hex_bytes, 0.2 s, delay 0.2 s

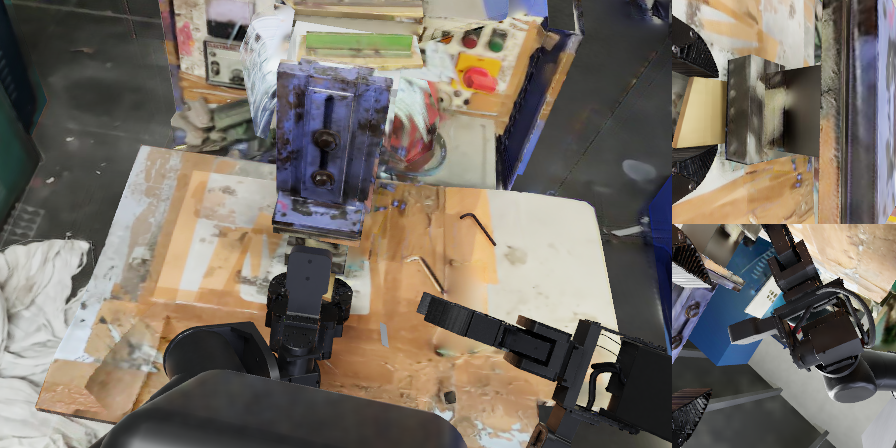R 143 634 374, -94 -9 31, -10 -82 -56, 88. L 26 817 508, 10 54 84, 99 0 -12, 60. Camera 841, 6 80 60, 100 -7 0

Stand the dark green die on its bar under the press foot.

80080080080080080026E7FD8067FE8008008008AB
